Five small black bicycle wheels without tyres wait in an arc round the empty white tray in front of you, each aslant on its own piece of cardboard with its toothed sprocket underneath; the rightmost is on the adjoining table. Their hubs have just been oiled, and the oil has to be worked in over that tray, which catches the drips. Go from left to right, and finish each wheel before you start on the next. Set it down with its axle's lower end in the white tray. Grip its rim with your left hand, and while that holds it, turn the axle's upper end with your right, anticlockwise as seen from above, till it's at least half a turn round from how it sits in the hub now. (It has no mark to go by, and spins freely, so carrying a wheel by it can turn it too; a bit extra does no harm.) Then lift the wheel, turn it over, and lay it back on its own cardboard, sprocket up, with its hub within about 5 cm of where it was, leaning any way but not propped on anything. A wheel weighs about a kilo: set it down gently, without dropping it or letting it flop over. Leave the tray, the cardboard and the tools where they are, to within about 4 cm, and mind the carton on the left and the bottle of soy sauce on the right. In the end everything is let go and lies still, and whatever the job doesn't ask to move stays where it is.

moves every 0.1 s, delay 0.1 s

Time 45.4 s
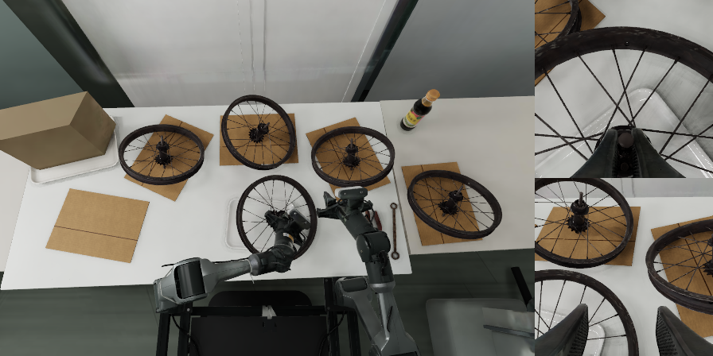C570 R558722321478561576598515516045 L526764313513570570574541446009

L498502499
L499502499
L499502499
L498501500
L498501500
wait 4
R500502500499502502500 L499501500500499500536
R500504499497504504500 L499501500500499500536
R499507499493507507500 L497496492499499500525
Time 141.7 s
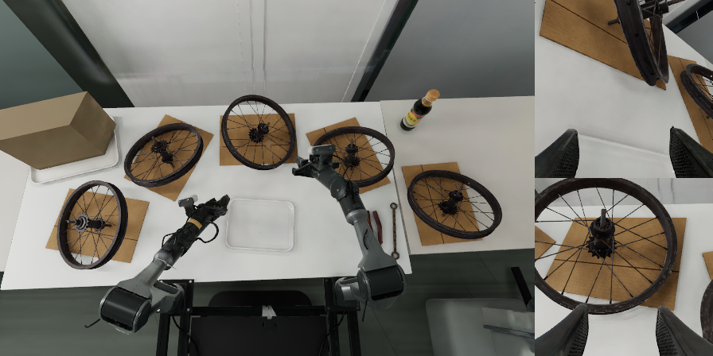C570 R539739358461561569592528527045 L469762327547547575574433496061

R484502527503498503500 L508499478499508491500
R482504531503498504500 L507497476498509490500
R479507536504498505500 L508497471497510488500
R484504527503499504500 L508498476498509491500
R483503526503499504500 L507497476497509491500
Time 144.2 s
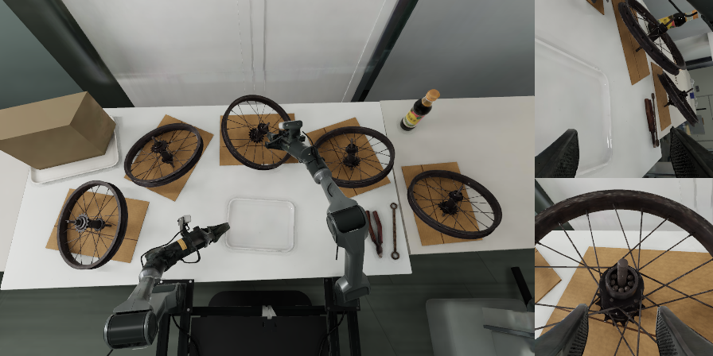C570 R515758391450552569586536535045 L473759303578534552545411490061

R499491503 L503499495
R499492502 L502499496
R499495501 L501500497
R500497500 L501501498
R500497500
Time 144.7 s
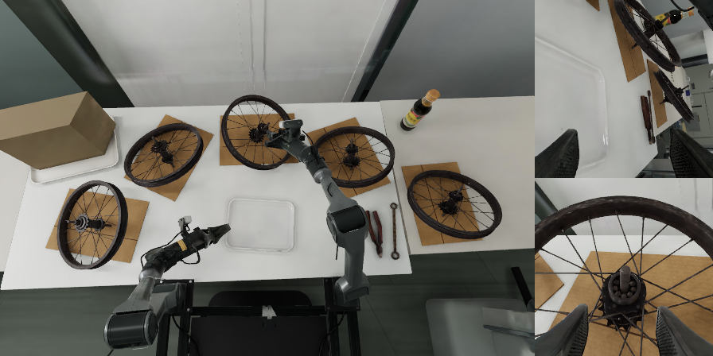C570 R515757392450551570586537535045 L474758302580533550544411489061

R500498500
R500498500
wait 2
R497503507
R493506515
R489513521
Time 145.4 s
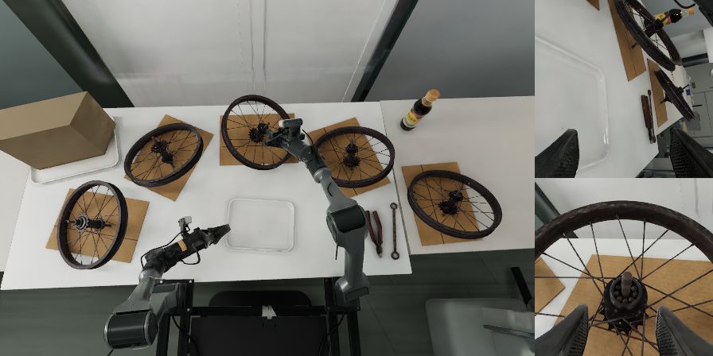C570 R515755393450549571586537535045 L474758302580533550544411489061

R486520523499500500500
R487522519
R488519515
R490515511
R491513510
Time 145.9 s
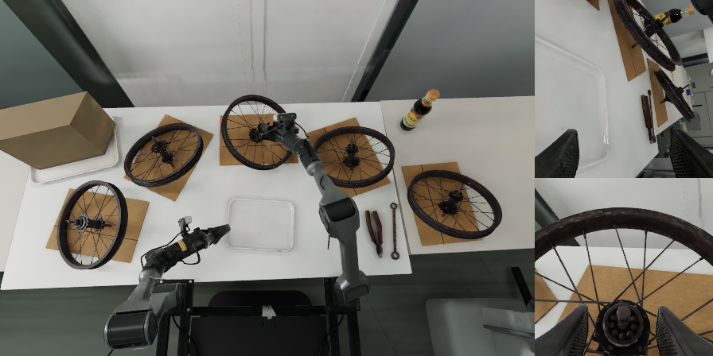C570 R510760402449549571586538535045 L474758302580533550544411489061

R493510505499499500460
R496509502499499500460
R498508499499499500471
R498506499499500500491
R497506499499499500492
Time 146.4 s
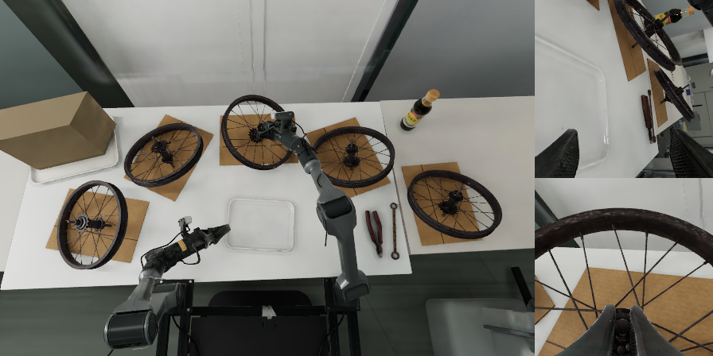C570 R508762404449549571586537535009 L474758302580533550544411489061

R497506499498500500492
R498506499
R499497500500500501492
R500488502502501501492
R499481502503501502492
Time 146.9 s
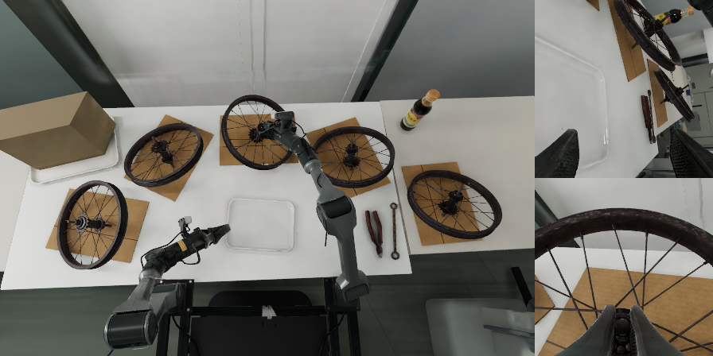C570 R508762404449549571586537535009 L474758302580533550544411489061

R499473503505501503492
R500464504506501503492
R499455504508501504492
R498449503507501504492
R498443502508501504492
R498444502507501504492
R498445502508501504492
R498445503509501505492
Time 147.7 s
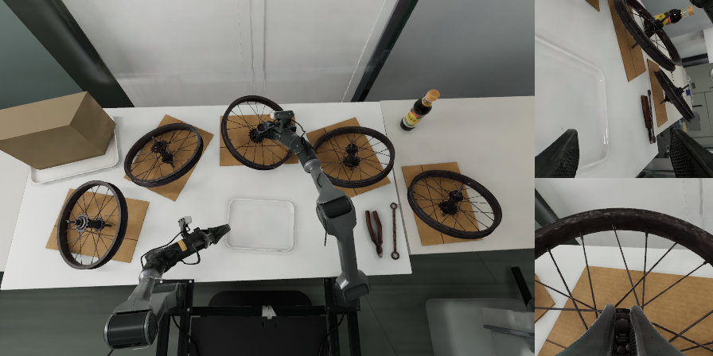C570 R508762404450551570586537535009 L474758302580533550544411489061

R499445503510502505492
R499445503510502505492
R499445503510502505492
R500448504509502505492
R501451504509502505492
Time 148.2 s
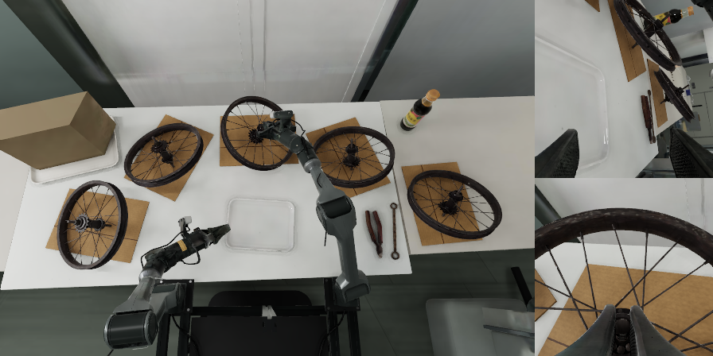C570 R507761403449551569586537536009 L474758302580533550544411489061

R502456505508503505492
R505465505507503504492
R505479505504503503492
R505496505501503501492
R505509504
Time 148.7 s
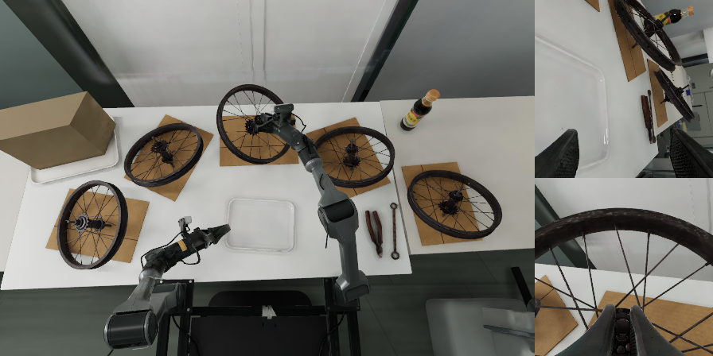C570 R506746404447542574584538539009 L474758302580533550544411489061

R504514503
R503513502
R502511501
R501506500
hold
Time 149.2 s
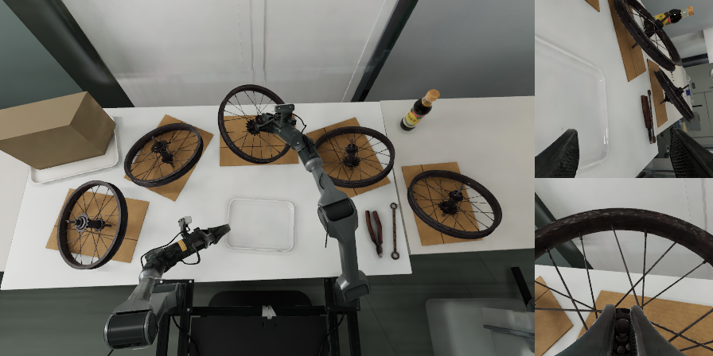C570 R507749405448544574585538537009 L474758302580533550544411489061

hold
hold
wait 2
R500493493
R500488486
R499478472501501500492
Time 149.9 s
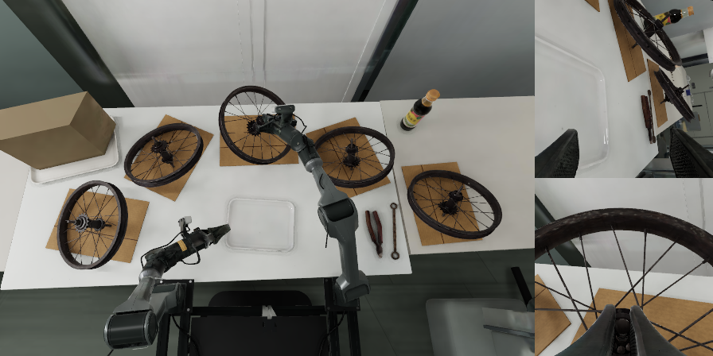C570 R508750404449545574585538536009 L474758302580533550544411489061

R498468462502502500492
R497464458503502500492
R497464458504501501492
R497470462503501500492
R499478462503501500492
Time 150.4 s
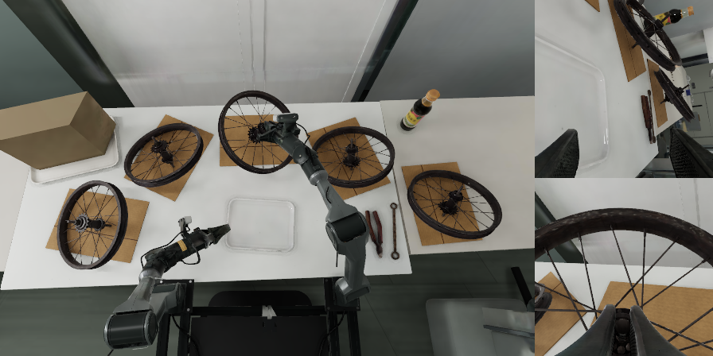C570 R509738389451543576586537534009 L474758302580533550544411489061

R502482462503501500492
R504486464503501499492
R504486464503501500492
R504484463504502501492
R504484464504501500492
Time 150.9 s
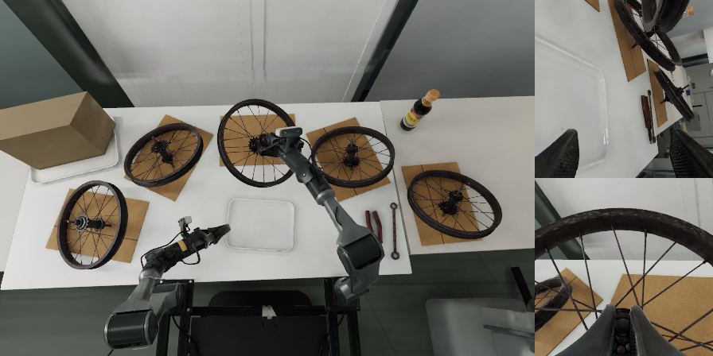C570 R511730373452541577586537534009 L474758302580533550544411489061

R506486464505501500492
R507488464505501500492
R508491465505501500492
R511494465505501500492
R513497465505501500492
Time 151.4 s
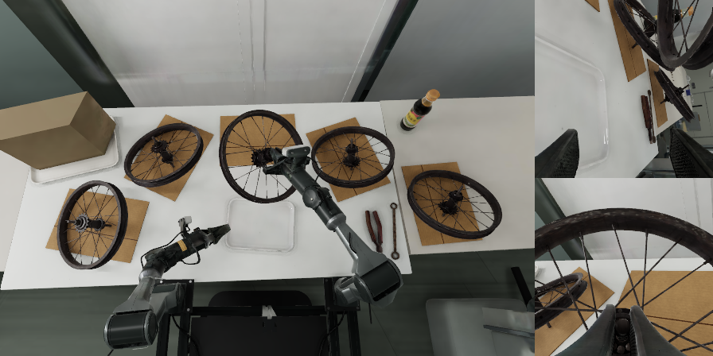C570 R514723355451536580586537535009 L474758302580533550544411489061

R514498466505501500492
R515503467504501500492
R515507467504501499492
R515510469504501498492
R512517471503500497492
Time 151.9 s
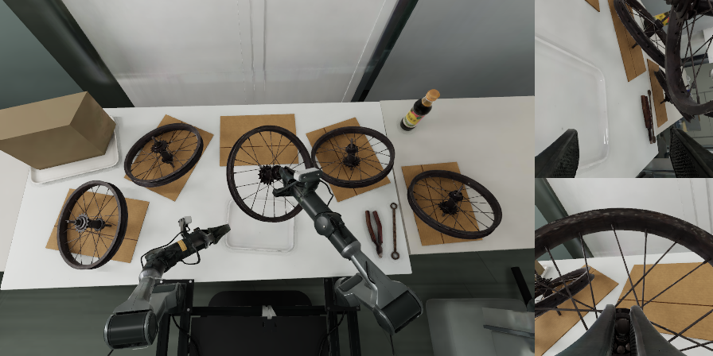C570 R521722340451532581585538536009 L474758302580533550544411489061

R510523472502499496492
R507526473501498496492
R502531475500496495492
R498533477499495495492
R496532480499495495492
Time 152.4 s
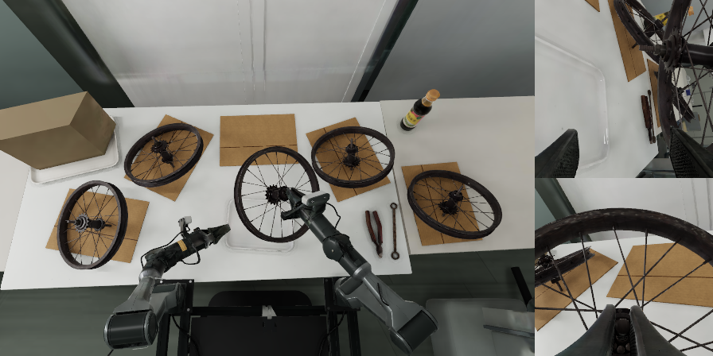C570 R526731324449533579584538538009 L474758302580533550544411489061

R496523488500497495492
R495518492501497496492
R495515496502498496492
R496513497502499497492
R496512498502498496492
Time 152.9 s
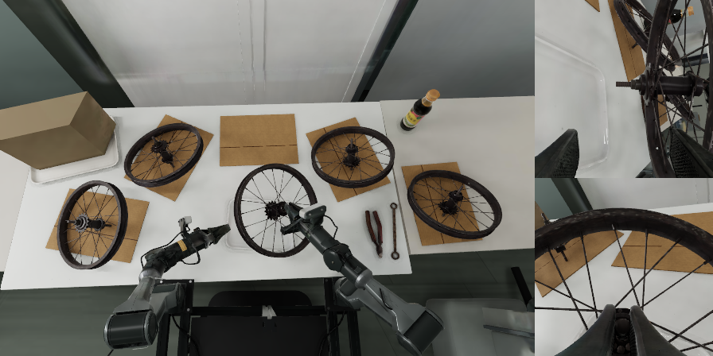C570 R525741316445538574583537542009 L474758302580533550544411489061

R496511499501498496492
R496510500501499496492
R496510500502499496492
R497510500502499496492
R497510501501499496492
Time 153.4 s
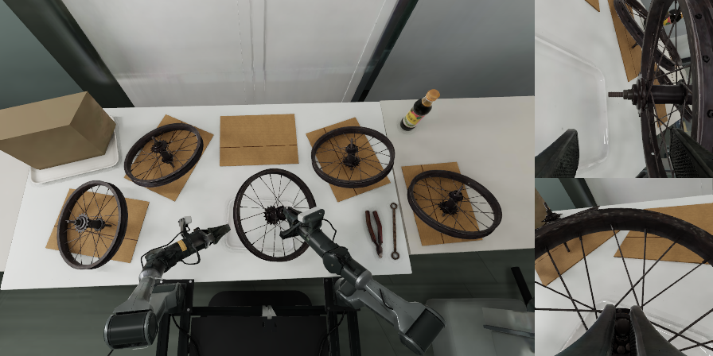C570 R524744313444540573582537543009 L474758302580533550544411489061

R497510501501498496492
R497508502502499496492
R497506503502499496492
R498505504503499496492
R499504505502500497492
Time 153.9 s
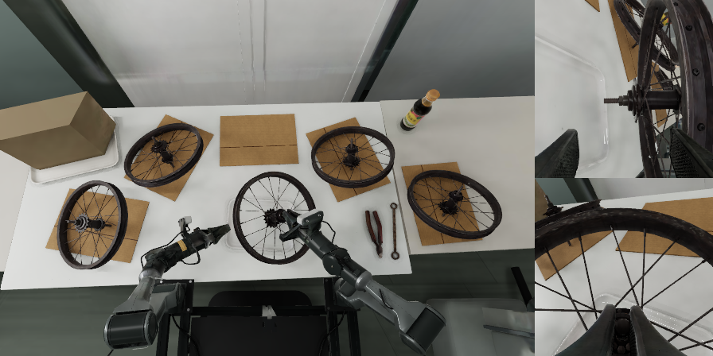C570 R524746312443541571582536544009 L474758302580533550544411489061

R498504505502500497492
R499504505503500496492
R499504505502500496492
R499504504501500497492
R499504502
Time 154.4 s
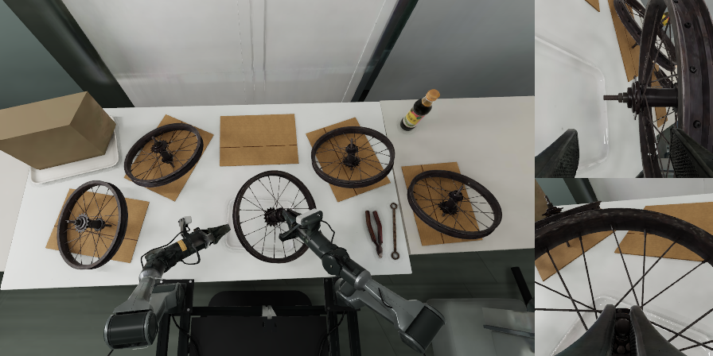C570 R524746312444541572583534545009 L474758302580533550544411489061

R499502501
hold
hold
hold
hold
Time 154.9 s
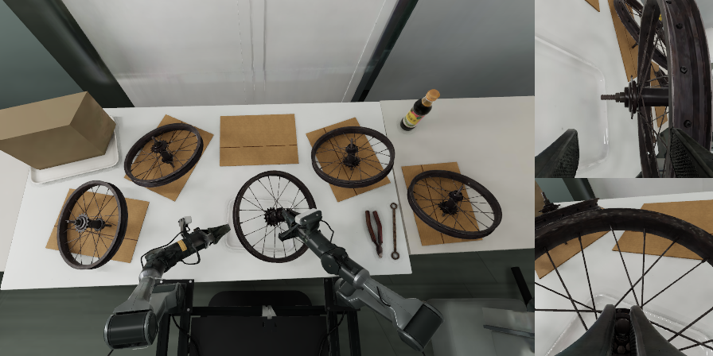C570 R523747313444541572583533545009 L474758302580533550544411489061

R500503500
R500507500
R499517500
R499526499
R499522499
R499520498
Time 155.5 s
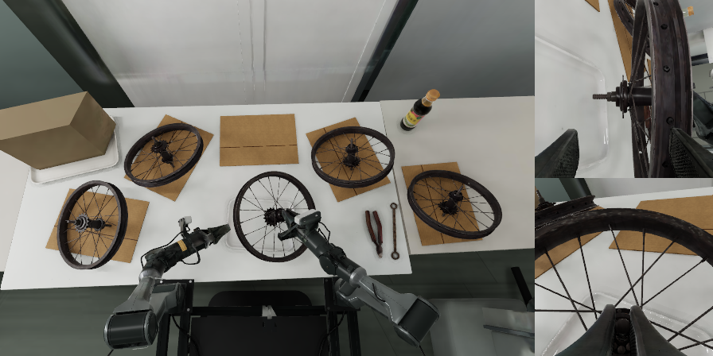C570 R523752313445542573584534544009 L474758302580533550544411489061

R499516499
R499513500
R500509500
R500508499
R500508499502499501492
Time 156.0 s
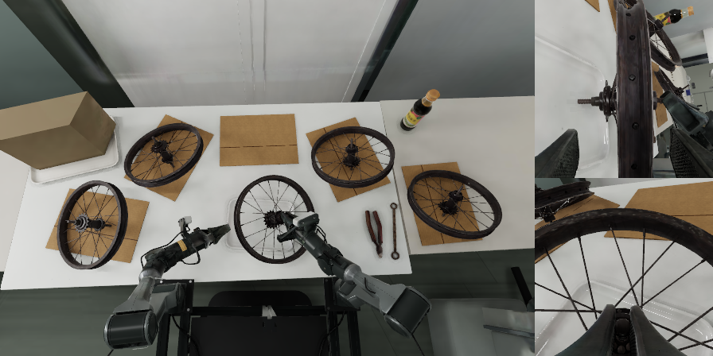C570 R523759313445543572584533543009 L474758302580533550544411489061

R500508499
R500508498
R502508497500499499492
R503508496
R503507496499499499492
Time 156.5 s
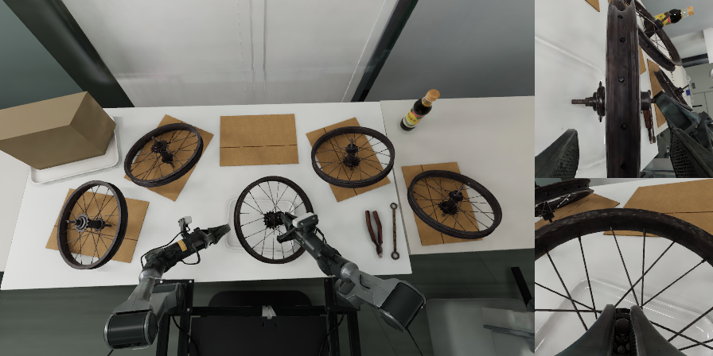C570 R523761313445542572583533544009 L474758302580533550544411489061

R503505497
R503505498
R504505498
R504505498
R504504498
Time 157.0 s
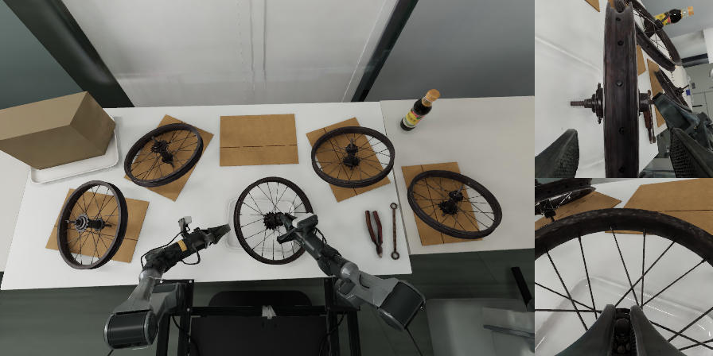C570 R523762313444542572583534545009 L474758302580533550544411489061

R503504498
R503504498
R503504498
R502503498
R502503499
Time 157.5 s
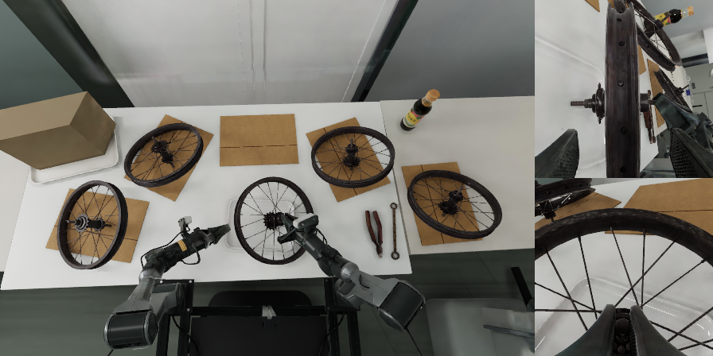C570 R523762313444542572583534545009 L474758302580533550544411489061

R502503499
R501503499
R501503499
R501503499
R501502499
R501503499
R501503499
R501502499
R501502499
R500502499
R500502499
R500502500
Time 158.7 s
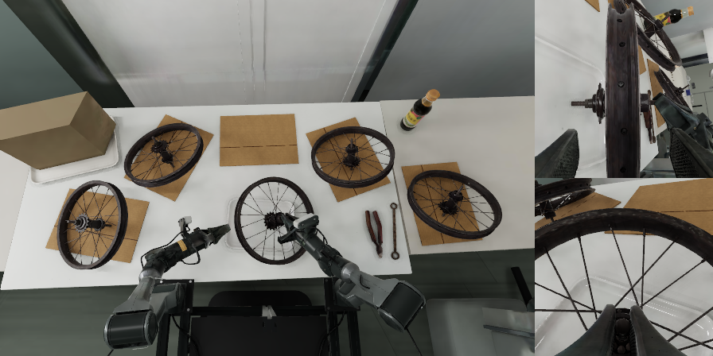C570 R523762313444542572583534545009 L474758302580533550544411489061

R500502499
R500502499500500499536
R500502500500500499536
R500506498498500499526
R502517494493499496506
R502518494493499496500
R502517494494499496500
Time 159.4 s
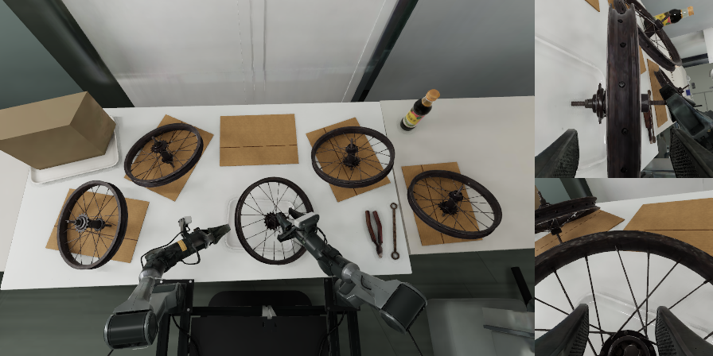C570 R523758314444536574582534546044 L474758302580533550544411489061

R502512496496499497500
R506503494497499498500
R511494492
R517484491495503501500
R519479492492506504500
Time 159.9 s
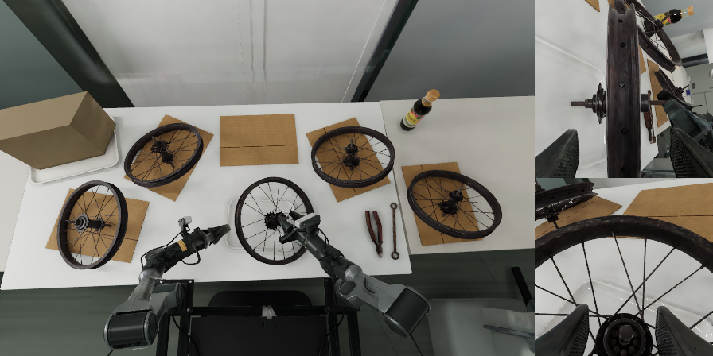C570 R525759312444541572583534545044 L474758302580533550544411489061

R516483497488509507500
R512487503485511510500
R509492506484512511500
R507494506483513512500
R506494506483513513500
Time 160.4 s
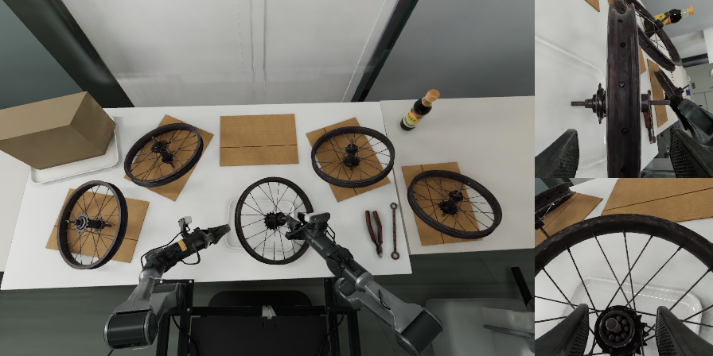C570 R531756311450551570584548526044 L474758302580533550544411489061

R505494506483514513500
R504495506483514513500
R503497505482514512500
R502498505482514511500
R503498504483514510500
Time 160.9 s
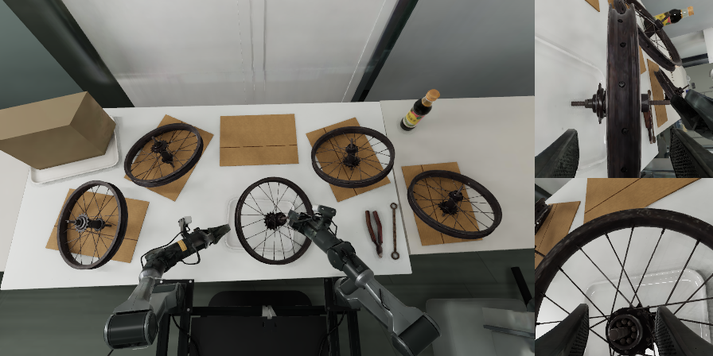C570 R533754313453560565577564496044 L474758302580533550544411489061

R503499504483514509500
R502499503483514509500
R502498503482514509500
R502497502483515509500
R501498502483515509500
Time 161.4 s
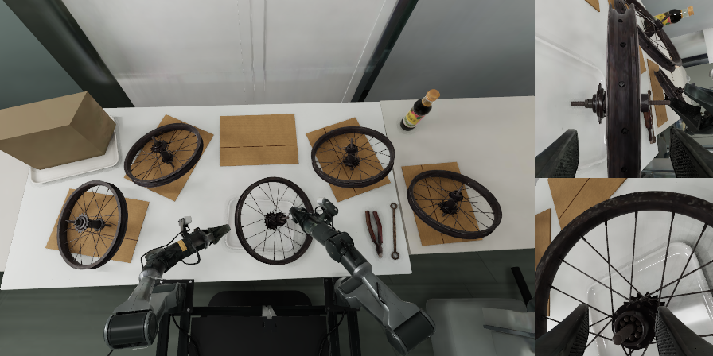C570 R534755314458571557565567464044 L474758302580533550544411489061

R500498501482515510500
R501498501482515509500
R500497500482515509500
R498497499482516509500
R498497499482516509500
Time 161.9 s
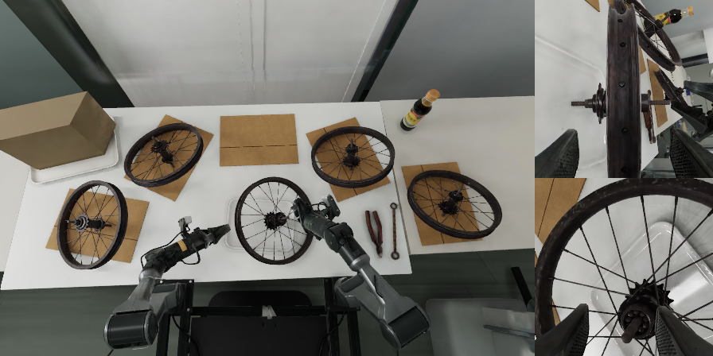C570 R534755314461580546548560436044 L474758302580533550544411489061

R497497498482517509500
R497497498482517509500
R496497498482517509500
R496497497482517509500
R496496497482517509500
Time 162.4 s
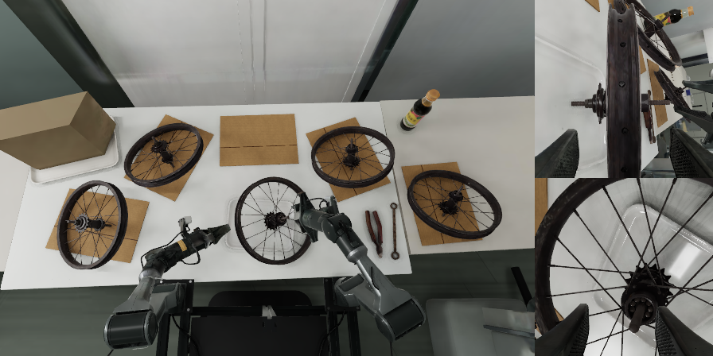C570 R534755313463586535525545414044 L474758302580533550544411489061

R496496497482517508500
R495495497482517508500
R494495496482517508500
R494495496482517508500
R494495495481517508500
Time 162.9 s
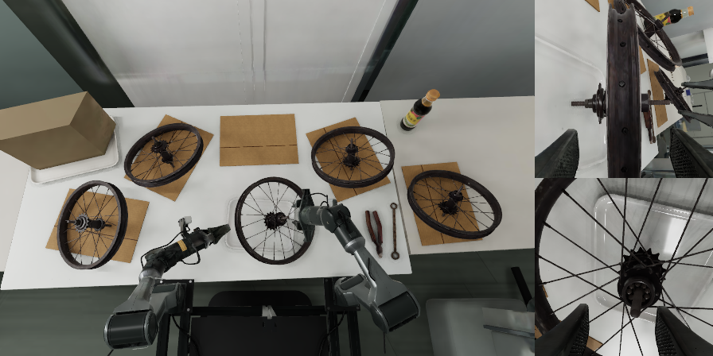C570 R532754311462590522500524403044 L474758302580533550544411489061

R495495496483516507500
R495495496484514507500
R496495497488511505500
R496496497491508504500
R497496498494505503500
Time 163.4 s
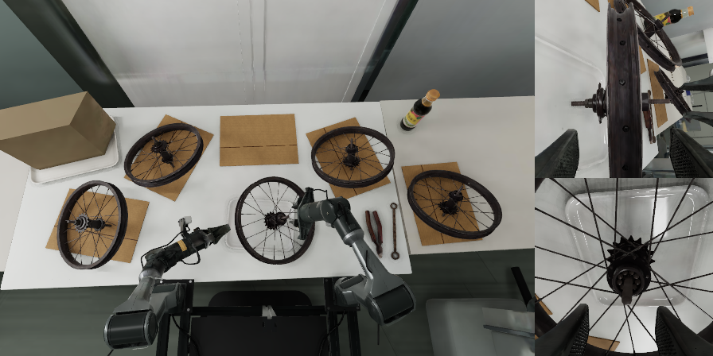C570 R531753310460591512481504402044 L474758302580533550544411489061

R498497499497503502500
R498497500498502502500
R498497500
R498497500
R498498500
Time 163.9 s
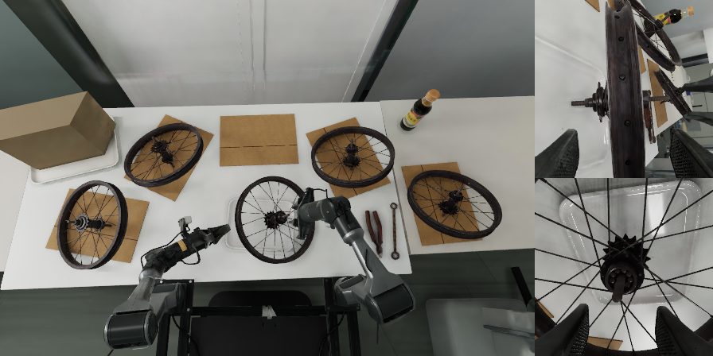C570 R531753309459590511477501403044 L474758302580533550544411489061

hold
hold
hold
hold
R496510503497501501500 L504501502499499500500
R492519505495502502500 L508502503
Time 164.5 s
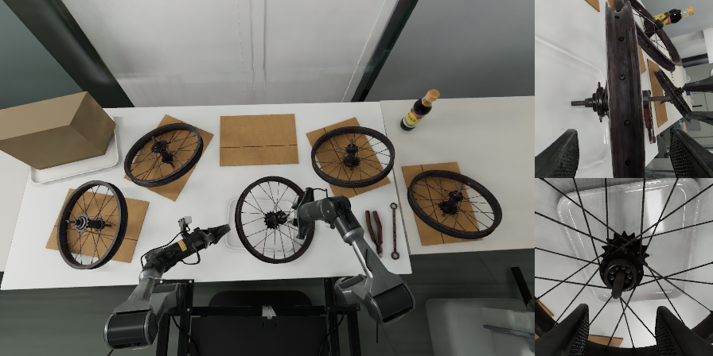C570 R530753309458590510477500403044 L474758302580533550544411489061

R488528507494502502500 L514504507497498500500
R487531507496502502500 L517505510497498501500
R488528505497501501500 L516505511498498501500
R490522502 L515504513
R492517501 L514502512
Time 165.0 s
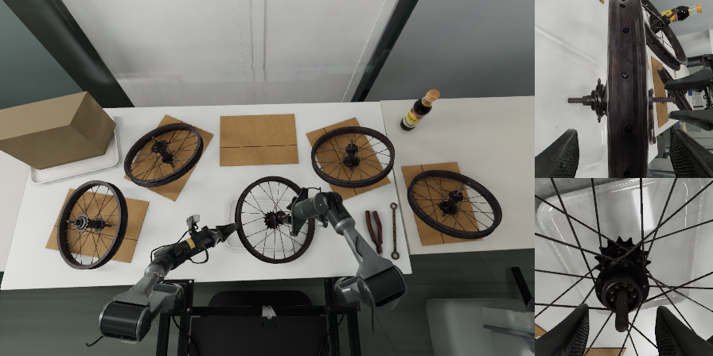C570 R526762312456590503473490404044 L480761303580536549544410494061

R494514500 L513501511501499501500
R495512500 L511501510
R496510499 L508500508
R498507499 L507500507
R499505498 L508500507
